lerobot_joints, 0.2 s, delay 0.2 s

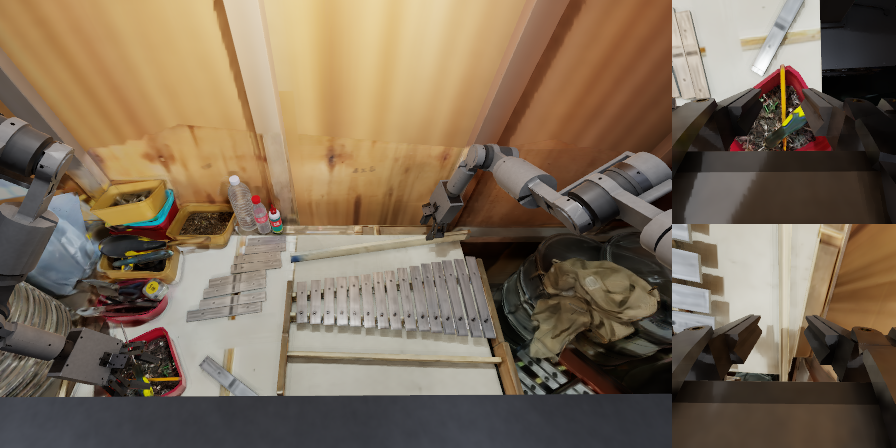R joints 158 -79 -114 1 44 62 -99, 725 -307 100, 8 10 -99, 98 15 9, 49. L joints 10 70 119 -114 71 67 -140, 279 452 133, -1 -35 -94, -100 5 -1, 45. Torso joints 78. Base. Camera 107 1 970, 59 0 -81, -1 -100 0
{"right_j1.pos": 157.7, "right_j2.pos": -79.2, "right_j3.pos": -113.8, "right_j4.pos": 1.1, "right_j5.pos": 44.1, "right_j6.pos": 62.1, "right_j7.pos": -99.5, "right_grip.pos": 66, "left_j1.pos": 10.4, "left_j2.pos": 69.7, "left_j3.pos": 118.5, "left_j4.pos": -114.5, "left_j5.pos": 70.6, "left_j6.pos": 67.4, "left_j7.pos": -139.8, "left_grip.pos": 60, "t1.pos": 78.4, "forward.pos": 0.0, "left.pos": 0.0, "turn_left.pos": 0.0}

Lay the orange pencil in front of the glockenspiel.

{"right_j1.pos": 157.7, "right_j2.pos": -79.2, "right_j3.pos": -113.8, "right_j4.pos": 1.1, "right_j5.pos": 44.1, "right_j6.pos": 62.1, "right_j7.pos": -99.5, "right_grip.pos": 66, "left_j1.pos": 10.9, "left_j2.pos": 69.4, "left_j3.pos": 118.1, "left_j4.pos": -112.9, "left_j5.pos": 71.5, "left_j6.pos": 67.0, "left_j7.pos": -141.5, "left_grip.pos": 59, "t1.pos": 78.4, "forward.pos": 0.0, "left.pos": 0.0, "turn_left.pos": 0.0}
